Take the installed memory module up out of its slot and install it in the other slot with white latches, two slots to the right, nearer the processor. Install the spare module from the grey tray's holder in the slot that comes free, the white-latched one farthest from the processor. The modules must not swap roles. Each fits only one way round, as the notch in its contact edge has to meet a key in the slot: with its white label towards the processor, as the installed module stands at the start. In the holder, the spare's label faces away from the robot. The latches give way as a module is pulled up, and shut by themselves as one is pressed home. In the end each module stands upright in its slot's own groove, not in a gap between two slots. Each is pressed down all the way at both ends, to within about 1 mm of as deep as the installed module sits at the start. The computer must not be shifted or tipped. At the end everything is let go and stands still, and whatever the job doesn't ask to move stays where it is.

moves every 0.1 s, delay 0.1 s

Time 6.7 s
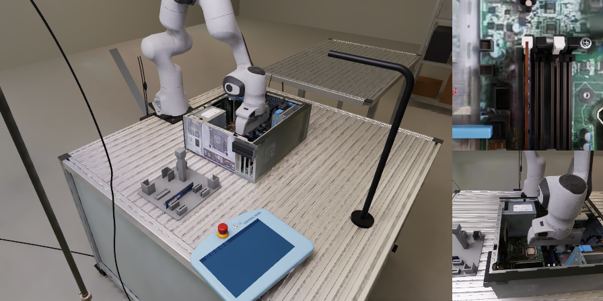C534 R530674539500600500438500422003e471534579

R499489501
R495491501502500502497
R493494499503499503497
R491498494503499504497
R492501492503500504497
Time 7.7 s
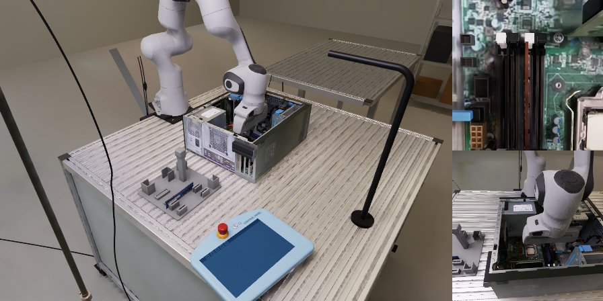C534 R526671536495600505438500421003e468532579

R499503499
R500502500
R500502500
hold
hold
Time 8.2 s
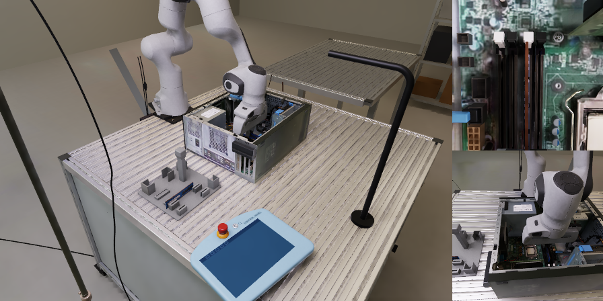C534 R526672536495600505438500421003e469533578

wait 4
R500502500499500499497
R500504500498500497497
R499506501
R498506501
R500504500
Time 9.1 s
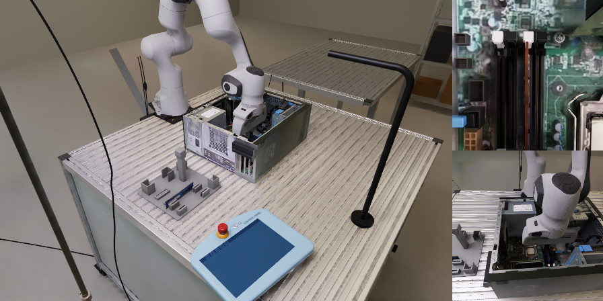C534 R526674536497600503438500421003e469533578

R501504500
R500504500
R500504500
R500503499
R500503500
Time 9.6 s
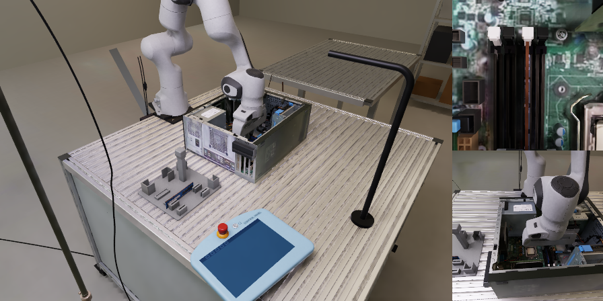C534 R526676536497600503438500421003e470535577

R500502500
hold
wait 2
R500502500
R500504500
R500505500
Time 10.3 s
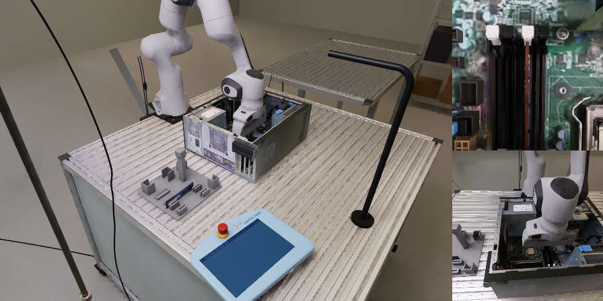C534 R526677536497600503438500421003e471535576

R500505500
R500504500
R500505500
R500506500
R500507500
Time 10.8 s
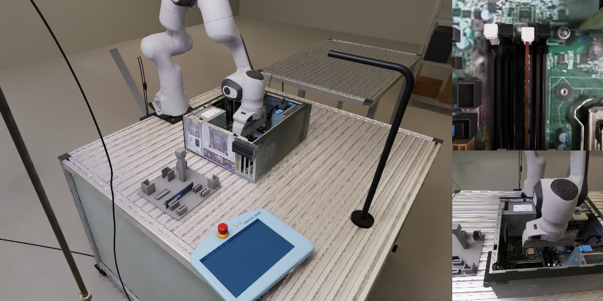C534 R526677536497600503438500421003e471536576

R500506500
R500505500
R500505500
R500505500
R500505500
R500505500
R500505500
R500505500
R500505500
R500505500
R500505500
R500505500
R500505500
R500502500
R500500500
R500500500500501500514
R500499500500501500514
R500498500500500500513
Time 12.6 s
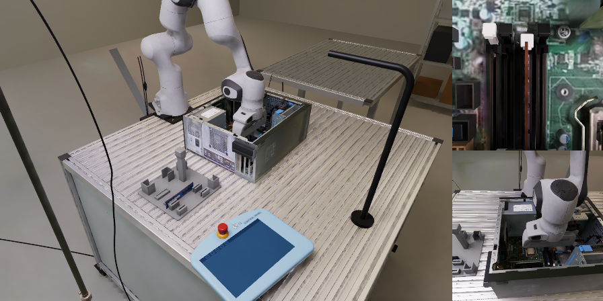C534 R526678536497600503438500422010e471536576

R500496501
R499491501500500500508
R499486501500500501508
R499474501500500501506
R499465502
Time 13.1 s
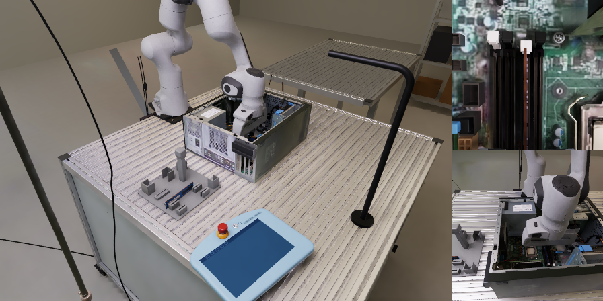C534 R526674536497600502438499422023e469533579

R498450502
R497443501
R491439492501497500500
R486441486501493500500
R474456470502487499500
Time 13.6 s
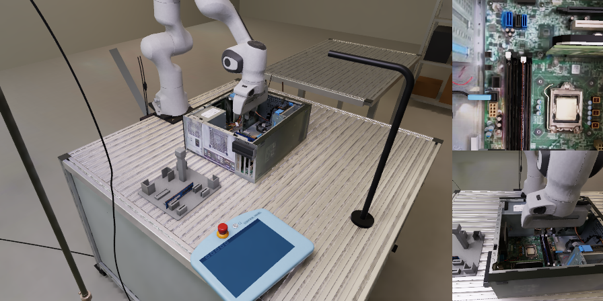C534 R525646534496600501440499420023e457523591

R468468459502481499500
R462488450501477499500
R462497449501475499500
R463503451501473500500
R463503448501471499500
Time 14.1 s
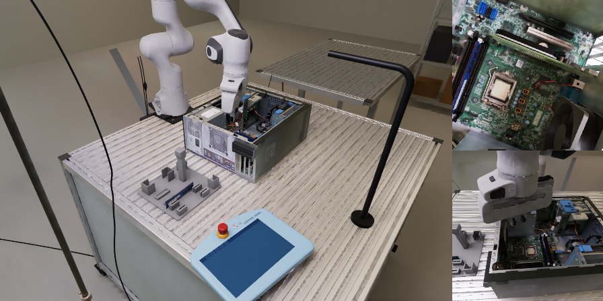C534 R507635511497600501476500403023e449521591

R463502448501470499500
R463502449501470499500
R463502449501470499500
R463502449501470498500
R463502449501471498500
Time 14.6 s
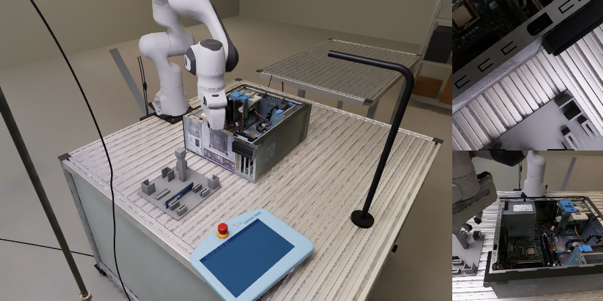C534 R486636484498600499532500405023e448525578

R464502449501472499500
R467502452501477499500
R469501455501480499500
R474501463501485499500
R479501469501489499500
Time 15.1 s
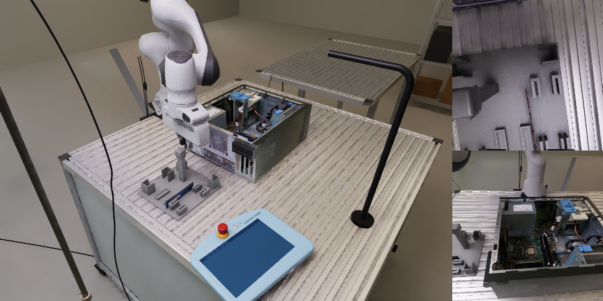C534 R467638459499600499570500428023e445534564

R486501478501492499500
R489500482501495499500
R492500489
R495500492
R499500497
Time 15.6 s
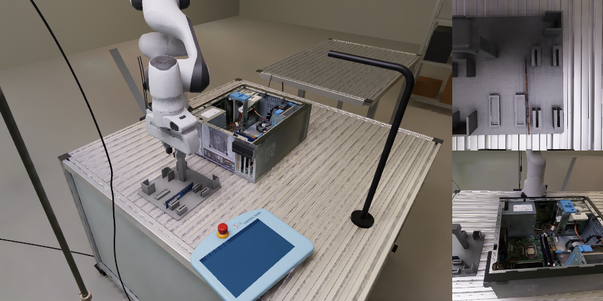C534 R460638449499600500577500436023e442539557

hold
hold
hold
hold
R501507502
R502513504500499499500
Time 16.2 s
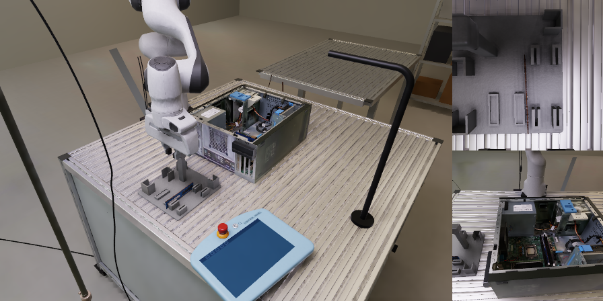C534 R460638448500600500577500436023e442540556

R504526506500498499500
R504532507500497500500
R504543506
R503549504499498500500
R502549502
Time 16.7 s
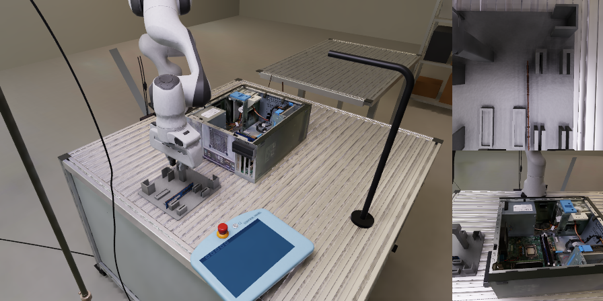C534 R462654451500600501579501439023e443544553

R500543500
R500531498
R500526498
R500519499
R500515499
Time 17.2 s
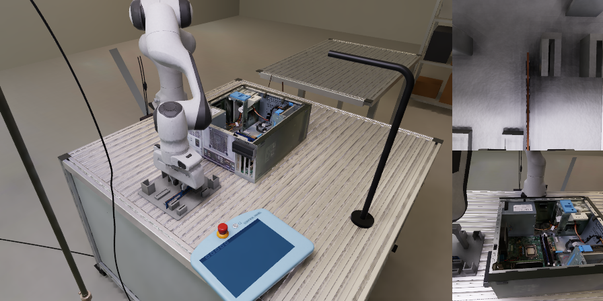C534 R462673452501600501579500439023e444553546

R500508499
R500505499
R500502499
hold
hold
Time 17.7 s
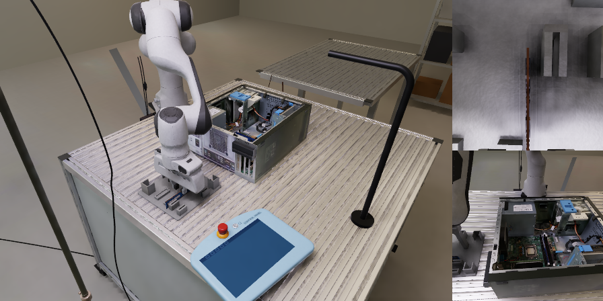C534 R462677452501600501579500439023e444556544

hold
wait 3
R500503500500500500493
R500506499500500500493
R500508499
R500507499500500500506
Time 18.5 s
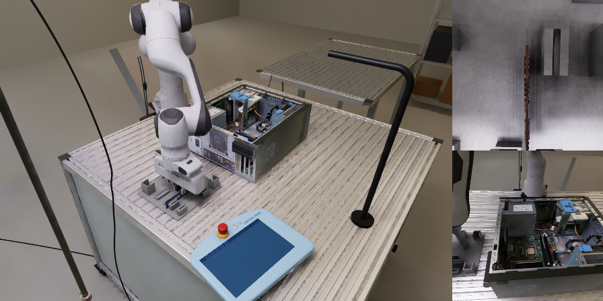C534 R462678451500600500579500439012e444556544

R500504500
R500503500
R500503500
R500502500500500500486
R500501500500500500486
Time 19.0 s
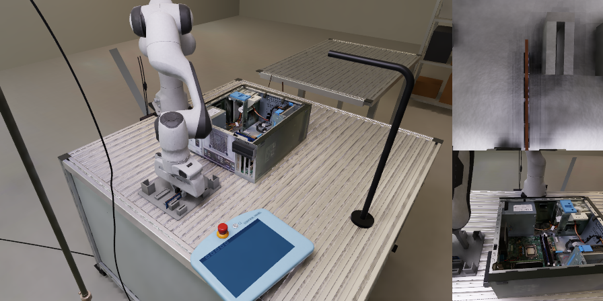C534 R462681451500600501579500439008e444558543

hold
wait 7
R500496500
R500492500
R500481500
R500472501
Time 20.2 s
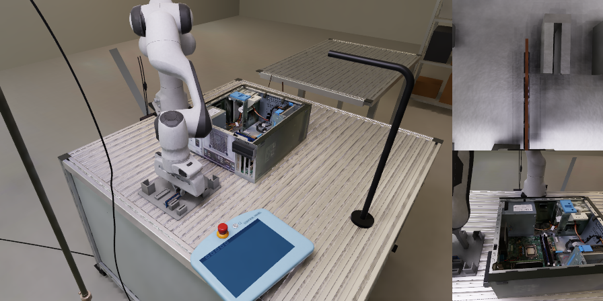C534 R462679451500600500579500439001e444557544

R500461501
R499456501
R499461501
R500468502
R501486501
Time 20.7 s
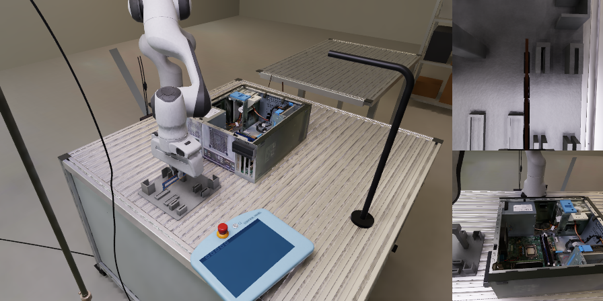C534 R462659451500600500579500439001e443547550

R500497501
R499503500
hold
hold
hold
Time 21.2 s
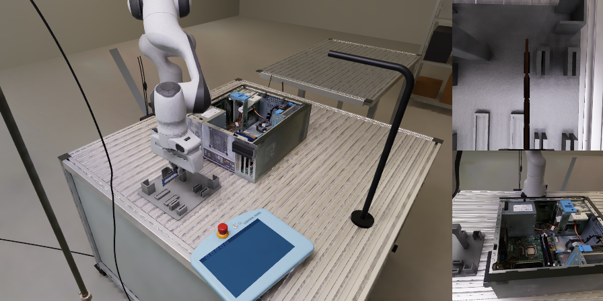C534 R462657451500600501579500439001e442545552

hold
R501491500
R501483500
R503467505500503500499
R505458509500507500499
R515453522500514500499
R523454533501518500499
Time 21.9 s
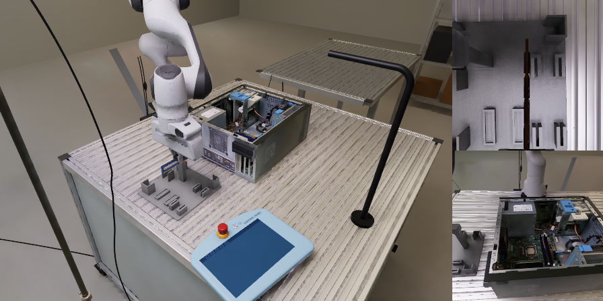C534 R464642453501600500574499433001e442538558

R532468546501521501499
R536481551500524501499
R538496554500526500499
R538500553499527500499
R536500553500528500499
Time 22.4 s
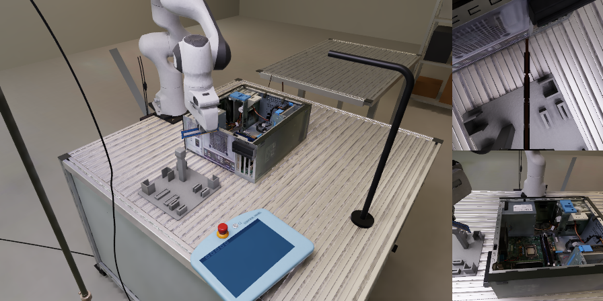C534 R482630477500600501539501408001e446526577

R538500553499529500499
R538500553499529500499
R538500553500529500499
R537500552500528500499
R538499552500527500499
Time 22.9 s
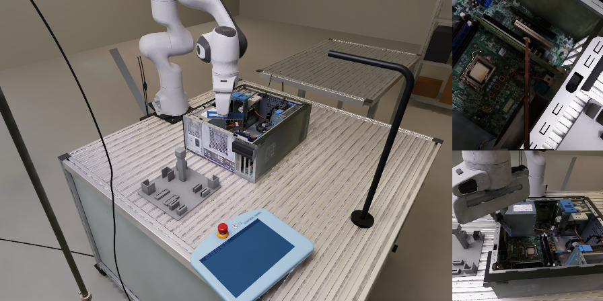C534 R503630504500600500486500401001e447520591

R538501553500525500499
R538502553500523500499
R536514549499521500499
R533525546499519500499
R525544534500512500499
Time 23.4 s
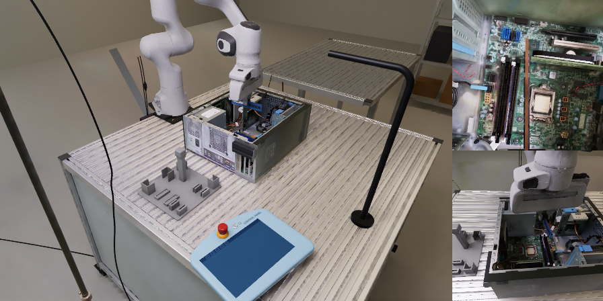C534 R523633531500600500445500416001e450519598

R518555523500506500499
R508559508
R503554502
R500542499
R501534499
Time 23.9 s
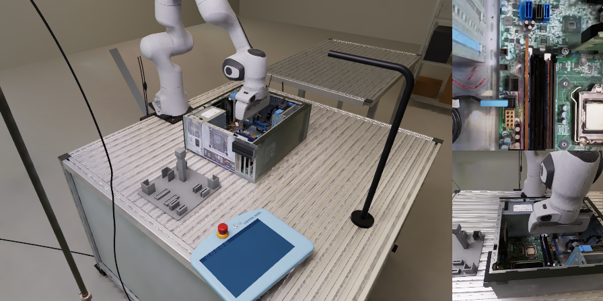C534 R529660540500600501438500421001e462526586

R502524499
R501519498
R500511498
R500507500
R501502500
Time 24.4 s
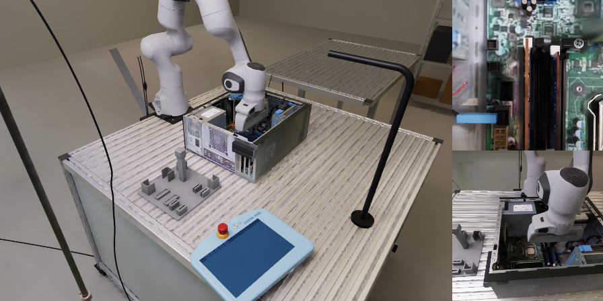C534 R529671540500600500438500421001e468532579

hold
hold
hold
hold
hold
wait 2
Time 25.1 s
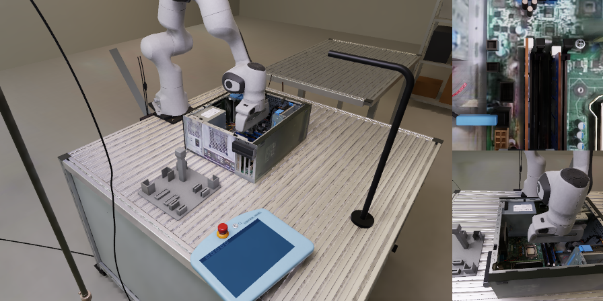C534 R529671540500600500438500421001e468532579

R500502500
R500505500
R500506500
R500505500
R499503500
R499502500
R498501501
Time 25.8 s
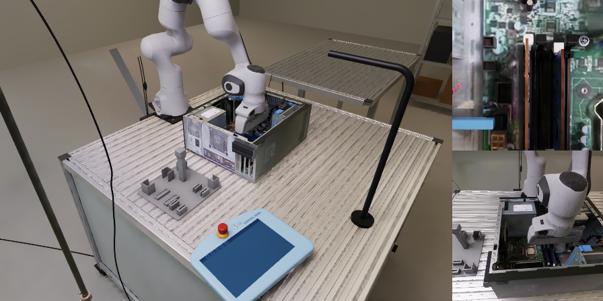C534 R529674540500600500438500421001e469533578

R498501502
R499501502
hold
R500502500
R499504500
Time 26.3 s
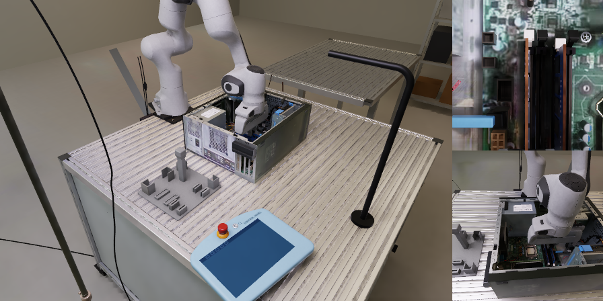C534 R529674540500600500438500421001e470534578

R500505500
R500505500
R500502500
hold
hold
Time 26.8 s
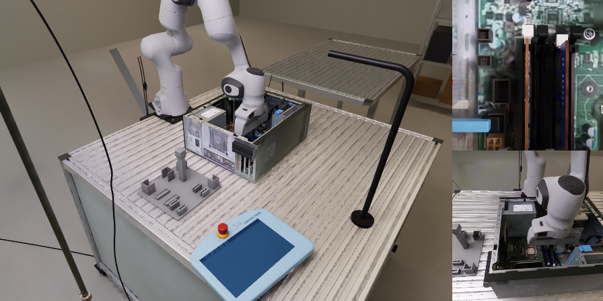C534 R529676540500600500438500421001e471535577

hold
R500501500
R500504500
R500505500
R500505500
R500504500
R500505500
R500506500
R500506500
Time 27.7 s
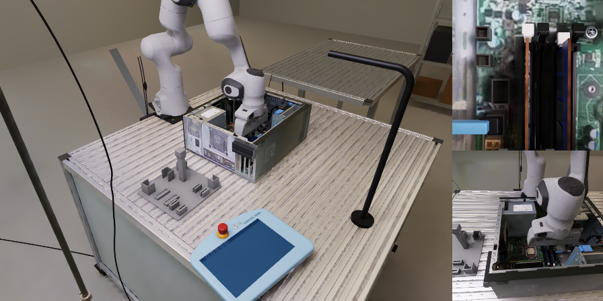C534 R529677540500600500438500421001e471535577

R500506500
R500505500
R500505500
R500505500
R500505500
R500505500
R500505500
R500505500
R500505500
R500505500
R500505500
R500505500
R500505500
R500502500500500500509
R500500500
R500500500500500500514
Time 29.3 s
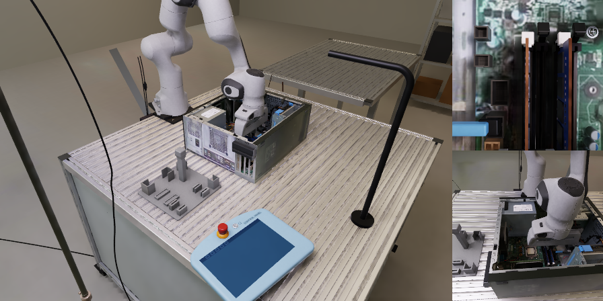C534 R529677540500600500438500421001e471535577

R500500500500500500506
R500498500
R498496498
R500494501501500500506
R500492501501500500505
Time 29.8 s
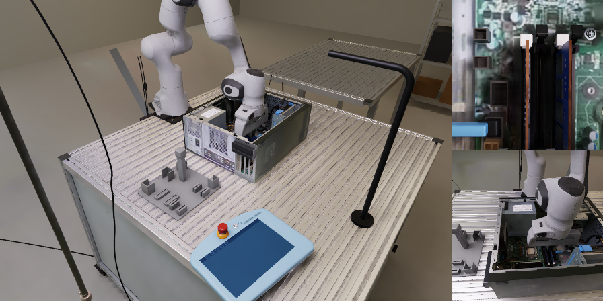C534 R529677540500600500438500422002e471535577

R500483501501500500505
R500474502500500500505
R498458503500500500540
R497451504501500500540
R495446505501500501540
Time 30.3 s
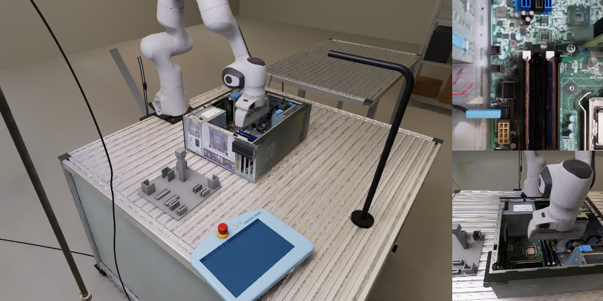C534 R529664540500600499438499422027e464528584

R494447506501500501540
R494455507501500500529
R494463506501500500511
R495474504
R497479504
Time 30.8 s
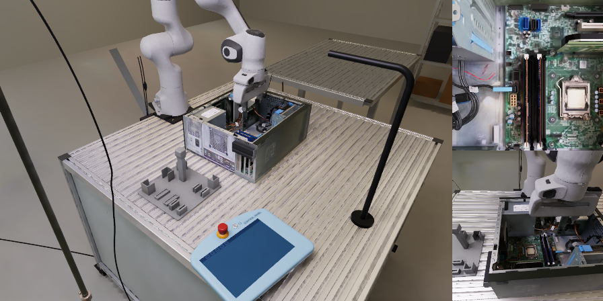C534 R527640542500600499437499422078e451519599

R498486504
R498490503
R499495502
R499498502
hold
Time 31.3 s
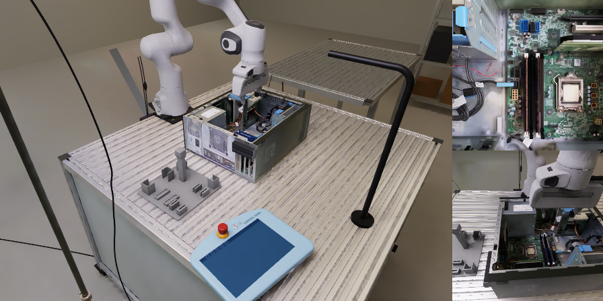C534 R526634542499600499437499422078e448518603

hold
R498506497501500500460
R496511493501500500460
R494523487500500500460
R494530484500500499460
